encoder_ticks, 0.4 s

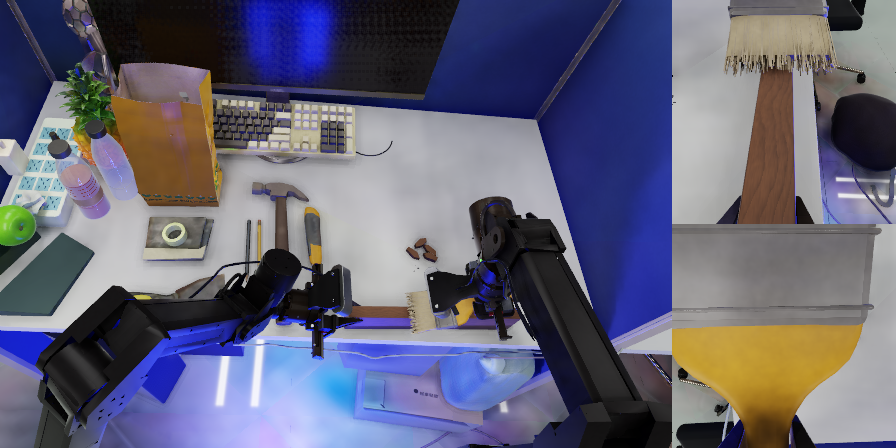R joints -3 86 71 -70 15 -93, 273 -358 124, 5 -25 -97, 100 1 5, 20. L joints -45 123 65 27 42 24, 279 -141 52, -4 -93 -37, -100 4 0, 22. Camera 0 -5 846, 50 -12 -86, -7 -99 10
2013,3031,2855,1250,2213,988,20,1541,3446,2787,2353,2527,2316,22

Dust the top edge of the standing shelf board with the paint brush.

2178,3066,2882,1206,2213,1170,0,1541,3446,2787,2354,2527,2316,0
